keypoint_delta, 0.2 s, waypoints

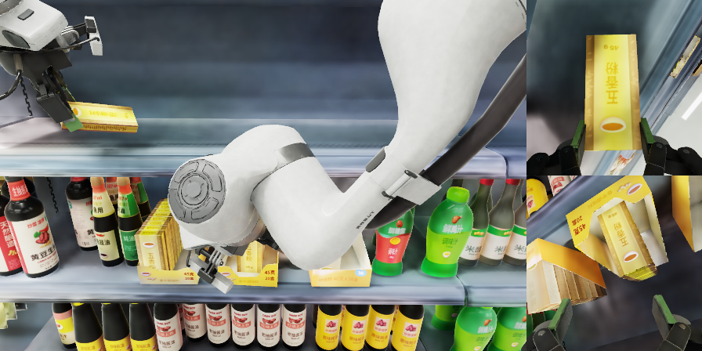R -12 348 560, 17 62 77, -85 -30 43, 86. L -356 114 586, 3 82 58, 46 50 -73, 56. Camera 520, 0 37 93, 100 0 0

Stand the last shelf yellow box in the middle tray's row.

R531476496512504482526500504 L540499469469495512512497498
